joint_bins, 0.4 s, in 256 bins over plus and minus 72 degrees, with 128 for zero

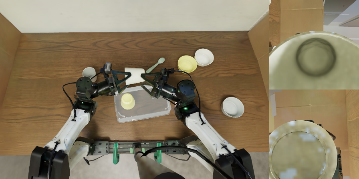R joints 20 66 30 33 -45 89, 286 -27 278, 44 90 -5, -7 -2 -100, 86. L joints -14 70 33 38 56 -91, 290 36 291, 36 -93 -2, 3 0 100, 75. Camera 33 15 910, 32 0 -95, -1 -100 0

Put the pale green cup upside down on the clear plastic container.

130 129 129 128 130 127 128 128 128 128 128 128 128 94
